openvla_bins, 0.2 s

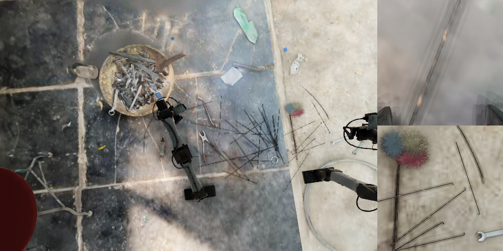R 874 8 1039, -6 -37 93, 99 -15 0, 98. L -73 -76 1351, 37 -12 92, 65 74 -16, 64. Camera 1343, 0 -14 -99

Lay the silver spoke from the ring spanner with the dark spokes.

128 128 128 128 128 128 255 128 128 132 128 128 128 167
